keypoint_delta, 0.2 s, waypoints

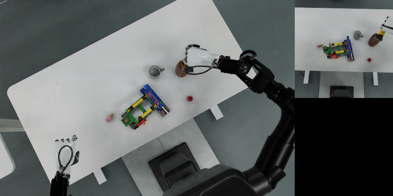R 198 1169 309, -12 99 3, -99 -12 1, 24, tips -67 134 179, -67 174 195, -65 125 143, -84 131 131, -103 137 120. L -291 1139 -76, 32 93 21, -13 -18 97, 51, tips 38 104 195, 40 186 209, 45 124 155, 66 127 146, 87 134 139. Camera 1395, 0 99 11, 100 0 0

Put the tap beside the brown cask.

R474499505496498495544507494t500500500 L500500500499499506501501494t500501500i500500500
